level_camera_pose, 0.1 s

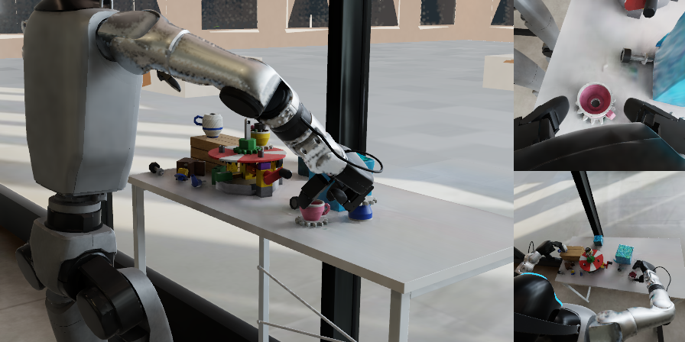R 108 328 1212, -50 71 49, 69 -1 72, 60, tips -29 41 127, -30 110 119, -53 38 50. L -138 165 1524, 35 80 -48, 93 -27 23, 39, tips 23 59 122, 25 103 125, 50 39 48. Camera 372, 0 22 97, 100 -1 0
R527582553450571549569499572060t500500500i500500500m500500500 L465541631535580452593473523039t500500500i500500500m500500500

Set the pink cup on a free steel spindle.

R525584554449571548568500573066i500499500 L466541631535580452593473523046t500501500i500499500
